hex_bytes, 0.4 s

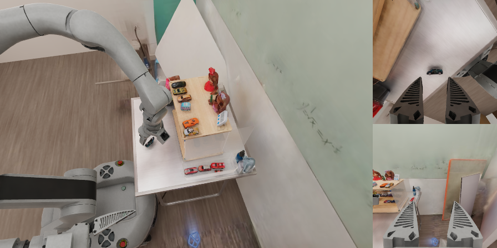R -153 650 26, 92 37 16, 18 -1 -98, 119. L -189 888 471, -23 96 18, -65 -1 -76, 81. Camera 963, 0 85 53, 100 0 0

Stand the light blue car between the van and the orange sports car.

8008008008008008000228227FF86F8147A98024EC
